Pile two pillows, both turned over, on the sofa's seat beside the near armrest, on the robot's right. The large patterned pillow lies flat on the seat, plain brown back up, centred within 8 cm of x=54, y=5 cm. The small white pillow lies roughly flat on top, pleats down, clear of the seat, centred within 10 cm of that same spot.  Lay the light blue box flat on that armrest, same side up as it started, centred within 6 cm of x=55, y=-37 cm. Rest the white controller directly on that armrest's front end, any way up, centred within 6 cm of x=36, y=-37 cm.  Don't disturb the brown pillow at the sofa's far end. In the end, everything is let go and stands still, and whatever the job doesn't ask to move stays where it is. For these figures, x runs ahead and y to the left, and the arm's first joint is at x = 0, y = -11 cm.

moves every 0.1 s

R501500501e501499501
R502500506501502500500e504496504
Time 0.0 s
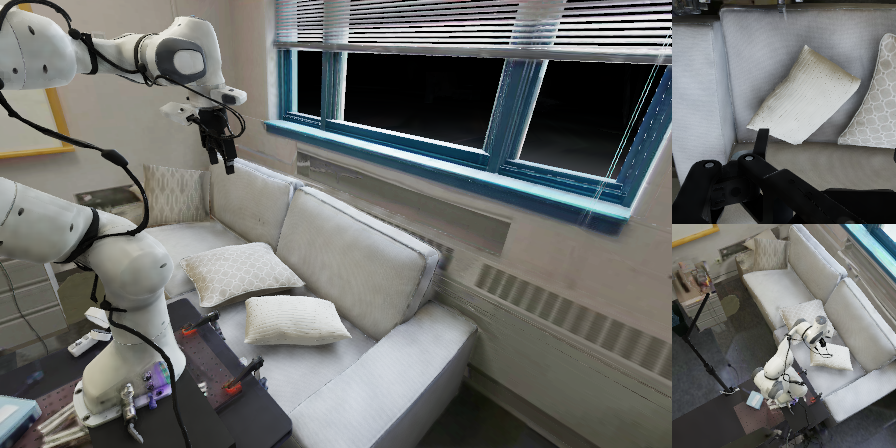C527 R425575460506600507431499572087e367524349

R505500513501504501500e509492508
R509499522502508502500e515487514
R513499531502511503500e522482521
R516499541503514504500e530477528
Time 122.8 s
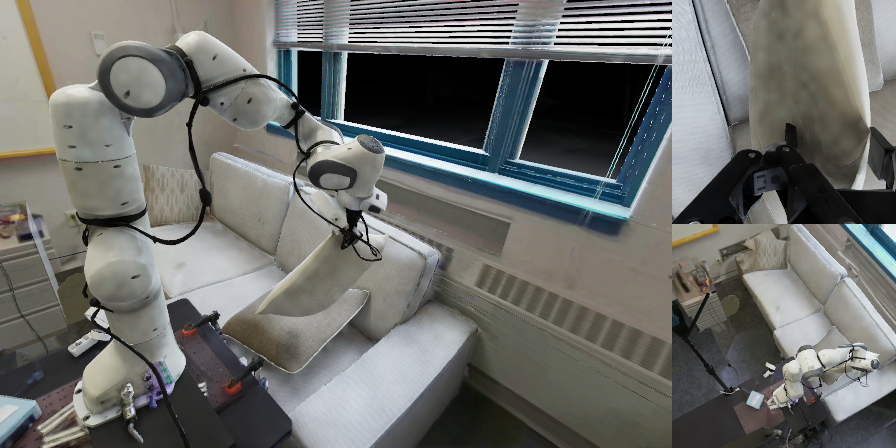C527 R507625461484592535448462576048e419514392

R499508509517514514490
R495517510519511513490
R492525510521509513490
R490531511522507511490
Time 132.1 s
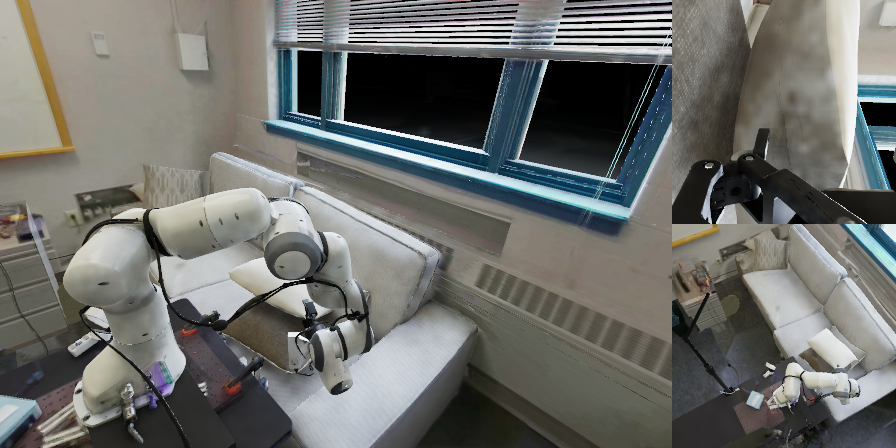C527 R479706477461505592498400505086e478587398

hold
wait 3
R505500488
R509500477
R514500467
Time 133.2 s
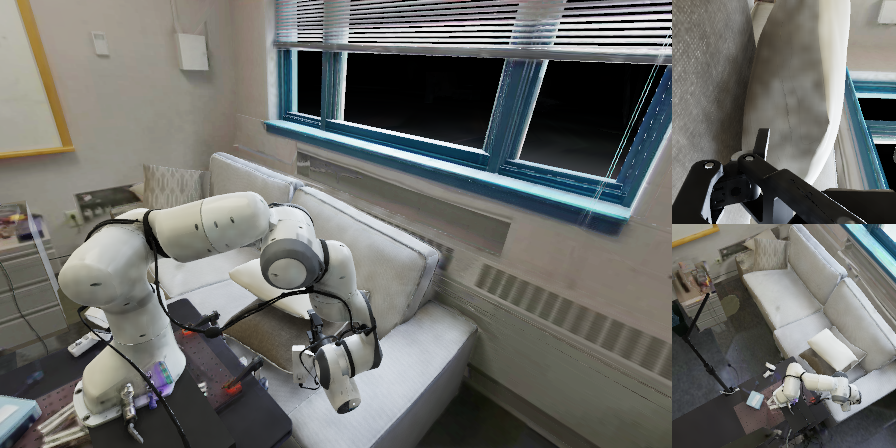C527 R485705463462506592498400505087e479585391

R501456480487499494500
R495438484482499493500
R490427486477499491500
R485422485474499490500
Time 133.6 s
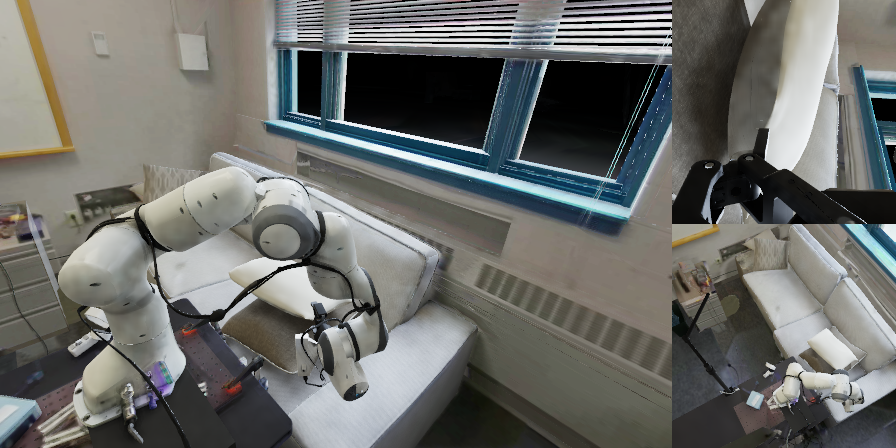C527 R488692459463518591493402516087e475567390

R480420485472499489500
R478421484472499489500
R476422482473500489500
R478443485480500492500
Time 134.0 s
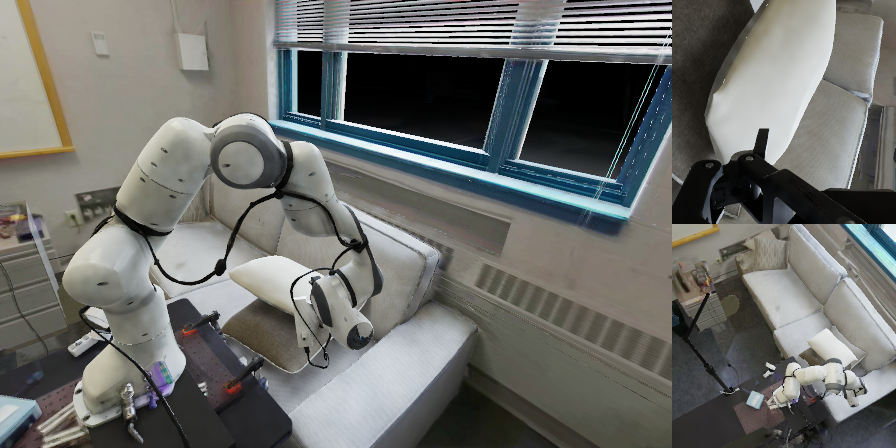C527 R487670456463541584484409538086e459538393

R481465487487501494500
R484485489492502496500
R487500491494502498500
R490505492495501499500
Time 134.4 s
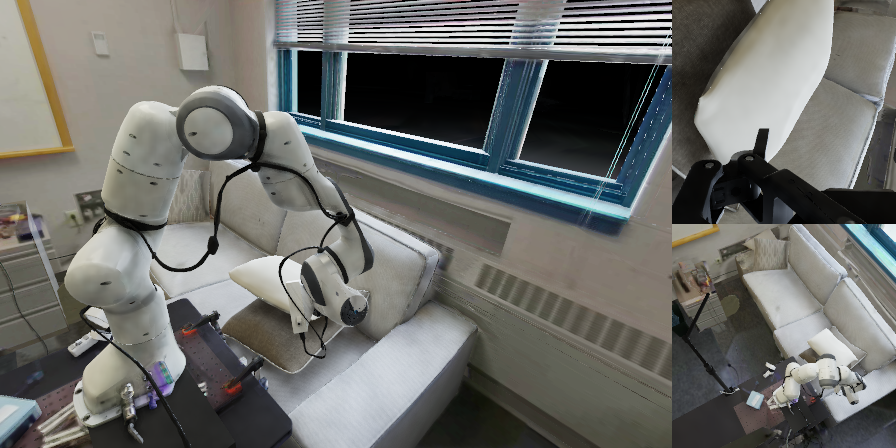C527 R484664454465547581482412543086e448528392

R493504495496501498500
R495501498497501498500
R498497500
R500495501
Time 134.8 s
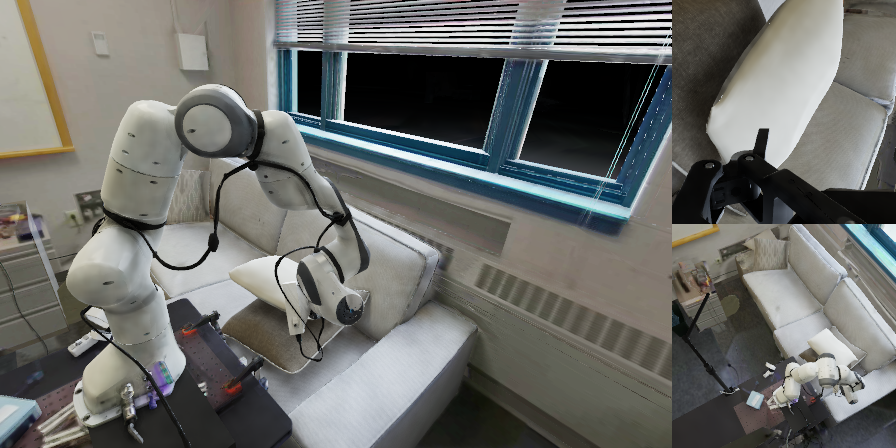C527 R482665453465550579481413546087e447528393

R502495501
R502497501
R502499501
hold
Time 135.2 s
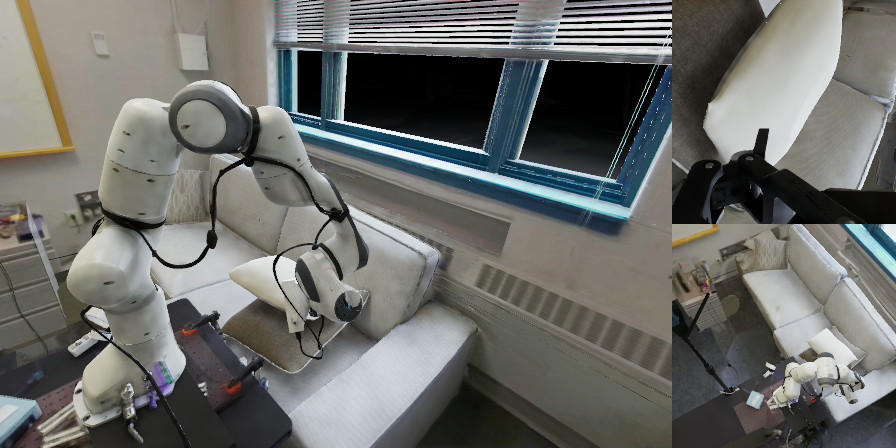C527 R482664453466551579480414547087e446526393

R501502501
R501502501
R501502500
R501502500
R500502500
R500502500
R501502500
R500502500
R501502500
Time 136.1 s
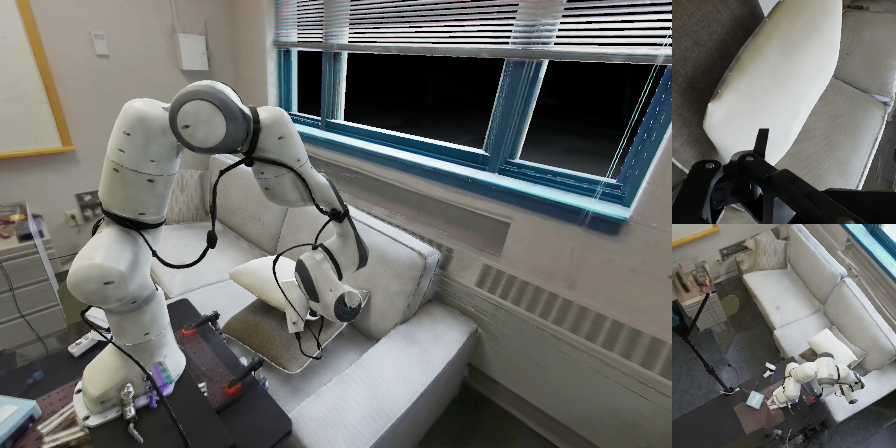C527 R482664453467550580481414547086e446527393

R501502500
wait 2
R502500501
R502500501
R500500502500499499500e501501501
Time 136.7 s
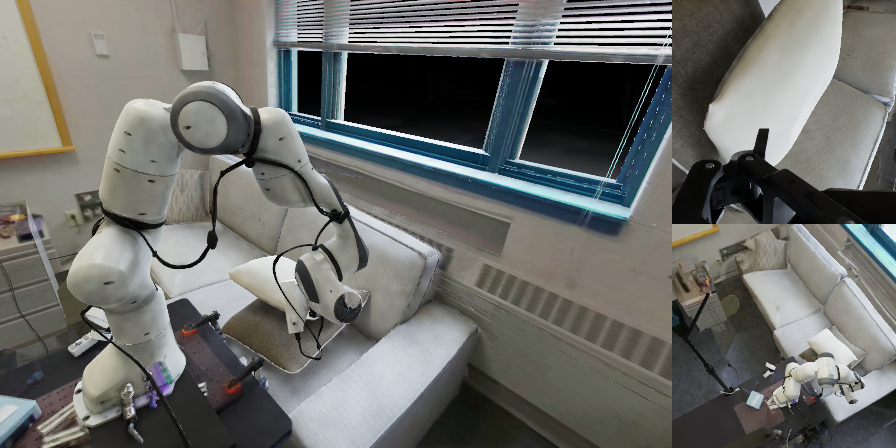C527 R482664453466550580481414547086e446527393

R494500505500496499500e499500503
R484500511499492499500e497499507
R472500517497487499500e493497512
R458501523496482499500e488495517
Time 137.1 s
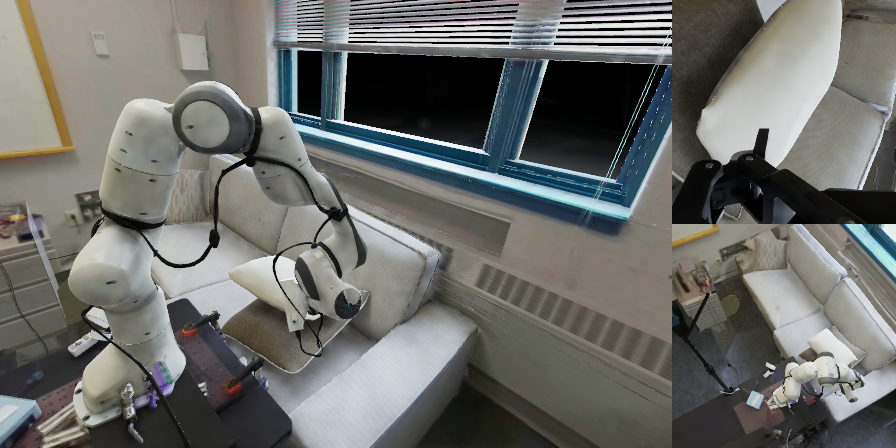C527 R479664456462551578477414545086e445527395

R445501525494477498500e483493521
R435500526493473497500e476490523
R425498523491469495500e470487524
R417496520491465494500e463484523
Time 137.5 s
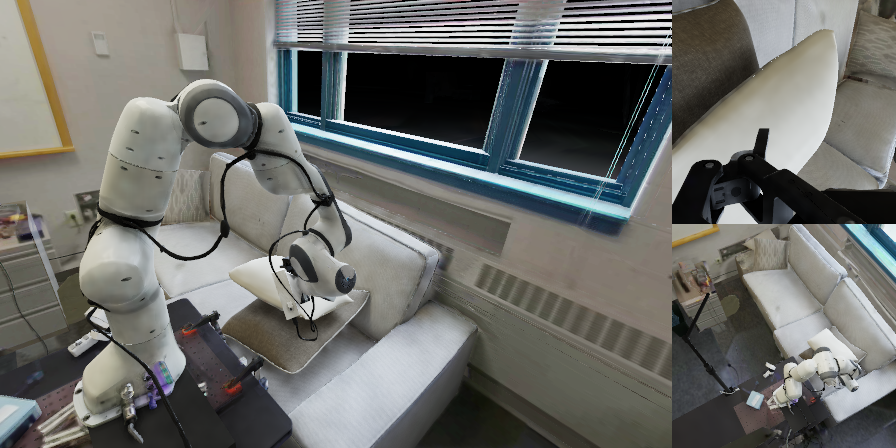C527 R461666466445555563463416541086e441526403

R411494514490463492500e456481521
R407493508490461491500e451480518
R405493501490458489500e448479513
R404493494491456488500e445479508
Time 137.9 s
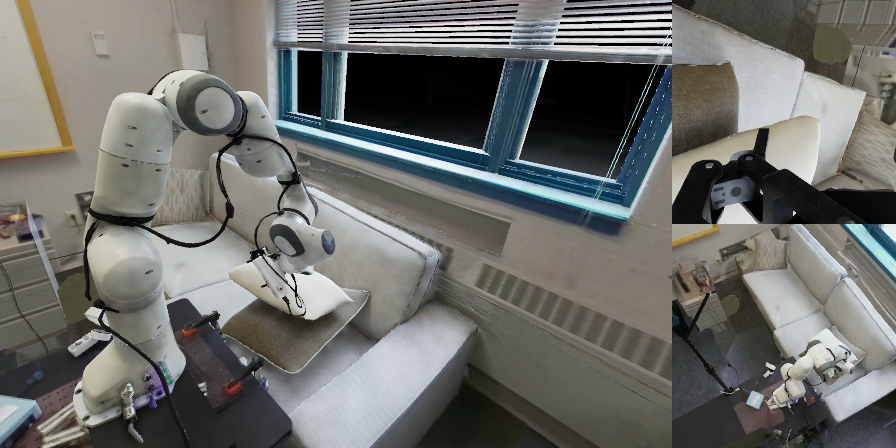C527 R434666471430563532442423526086e430523411

R405492486492454486500e443479503
R408492479494453484500e442479497
R412492473495452483500e442480490
R417492467498450482500e444480483
